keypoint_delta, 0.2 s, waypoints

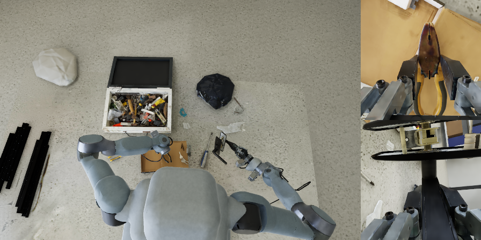R 317 1278 265, -66 27 70, -6 -95 31, 22. L -105 1418 252, -5 100 5, 85 1 53, 26. Camera 1502, 1 95 31, 100 -1 0

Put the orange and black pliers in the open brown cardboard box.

R500500500499480507501521493 L457500484488499490531502519
